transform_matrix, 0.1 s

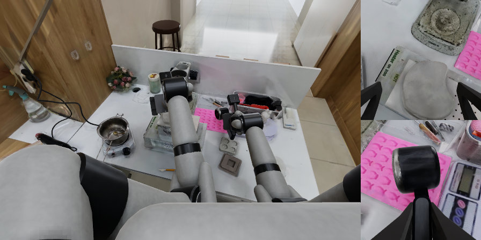R 627 -154 84, 71 10 -69, 15 -99 1, 19. L 587 109 204, 60 13 -79, 21 -98 0, 89. Base. Camera 62 58 679, 69 1 -72, 0 -100 -1
right matrix: 0.683 0.152 0.715 0.627 0.112 -0.988 0.103 -0.154 0.722 0.010 -0.692 0.084; gripper: 0.019
left matrix: 0.770 0.208 0.603 0.587 0.164 -0.978 0.129 0.109 0.616 0.000 -0.788 0.204; gripper: 0.089
base: 0.000 0.000 0.000

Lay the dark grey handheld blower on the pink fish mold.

right matrix: 0.684 0.237 0.689 0.663 0.173 -0.971 0.163 -0.128 0.708 0.007 -0.706 0.079; gripper: 0.000
left matrix: 0.770 0.209 0.602 0.587 0.164 -0.978 0.129 0.109 0.616 -0.001 -0.788 0.204; gripper: 0.090
